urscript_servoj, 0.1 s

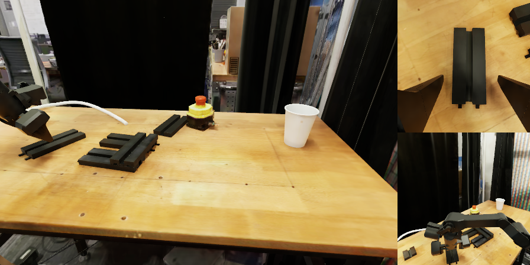R joints 48 139 133 -74 24 65, 394 329 48, 41 -15 -90, -34 -94 1, 86. Camera -53 -216 325, 88 20 -43, 22 -97 1
servoj([0.8297, 2.4289, 2.3225, -1.2867, 0.4147, 1.1401])
rq_move(1)

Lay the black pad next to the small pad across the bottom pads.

servoj([0.8238, 2.4218, 2.2979, -1.2598, 0.4122, 1.1351])
